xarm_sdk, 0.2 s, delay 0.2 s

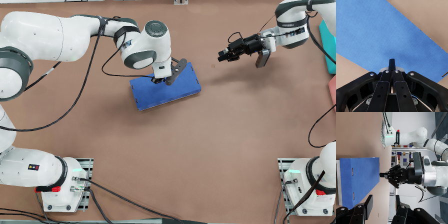R 491 -170 172, -32 94 -11, -3 11 99, 42. L 416 89 109, 1 0 -100, -81 58 -1, 0. Camera -65 22 1036, 33 4 -94, 1 -100 -4
right.set_servo_cartesian([490.5, -170.1, 172.5, 96.4, -0.6, -161.3])
right.set_gripper_position(408)
left.set_servo_cartesian([416.1, 88.9, 109.2, -179.6, 0.4, -125.5])
left.set_gripper_position(0)

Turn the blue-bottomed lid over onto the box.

right.set_servo_cartesian([494.3, -168.9, 172.4, 95.9, -0.3, -161.9])
right.set_gripper_position(413)
left.set_servo_cartesian([415.0, 87.0, 108.0, -179.9, 0.1, -125.6])
